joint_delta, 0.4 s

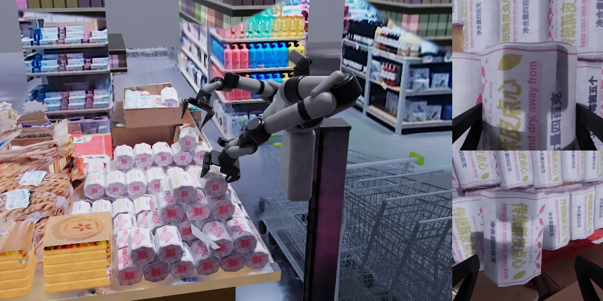R joints 52 87 101 -143 31 31 -77, 373 -267 308, 45 20 -87, 89 -4 45, 89. L joints -54 114 -67 -146 17 6 -29, 327 227 254, 42 -37 -83, -91 -11 -41, 80. Camera 457 1796 928, -10 -93 -34, -99 11 0

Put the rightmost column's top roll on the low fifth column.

R545525442491471502585500 L346260413462565768558489
